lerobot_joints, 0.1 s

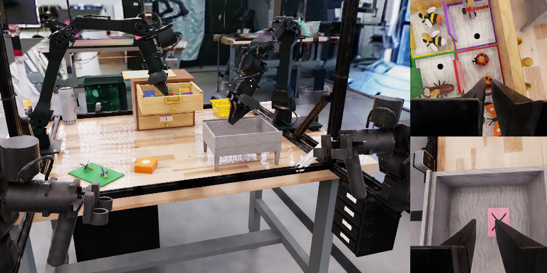R joints 43 90 66 -40 14 44, -218 -158 136, -11 47 -87, 99 -5 -15, 18. L joints 1 111 106 -65 3 13, -3 16 186, -6 -33 -94, -98 20 0, 7. Camera -1255 228 503, 90 -26 -36, -27 -96 0
{"right_j1.pos": 43.4, "right_j2.pos": 89.8, "right_j3.pos": 65.7, "right_j4.pos": -40.1, "right_j5.pos": 13.8, "right_j6.pos": 43.8, "right_grip.pos": 23, "left_j1.pos": 1.2, "left_j2.pos": 110.8, "left_j3.pos": 105.6, "left_j4.pos": -65.0, "left_j5.pos": 3.5, "left_j6.pos": 12.6, "left_grip.pos": 9}

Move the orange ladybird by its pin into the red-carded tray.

{"right_j1.pos": 43.4, "right_j2.pos": 89.8, "right_j3.pos": 65.7, "right_j4.pos": -40.1, "right_j5.pos": 13.8, "right_j6.pos": 43.8, "right_grip.pos": 23, "left_j1.pos": 1.3, "left_j2.pos": 111.1, "left_j3.pos": 105.3, "left_j4.pos": -64.8, "left_j5.pos": 3.6, "left_j6.pos": 12.6, "left_grip.pos": 22}
